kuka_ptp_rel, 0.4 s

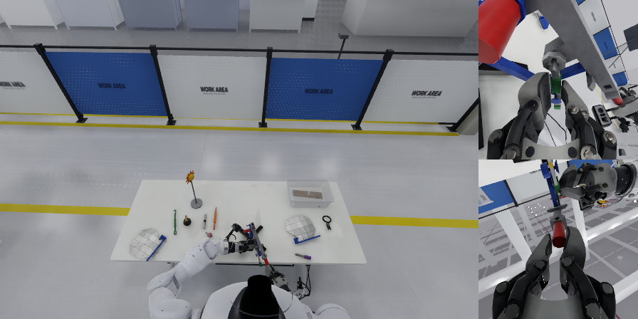R joints -126 -69 72 -125 107 -1 2, 296 -99 155, 88 41 -23, -35 90 26, 20. L joints 48 -63 -29 -65 -3 -37 -27, 426 -27 108, 17 -97 -19, -54 -25 80, 13. Camera -101 44 1323, 70 2 -71, 3 -100 0

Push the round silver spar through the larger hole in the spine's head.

R: PTP_REL {A1 -0.32, A2 0.13, A3 0.11, A4 -0.33, A5 0.02, A6 -0.04, A7 -0.01}
R: GRIP(32.6)
L: PTP_REL {A1 0.05, A2 0.32, A3 -0.03, A4 -0.14, A5 -0.14, A6 -0.11, A7 -0.04}
L: GRIP(23.1)
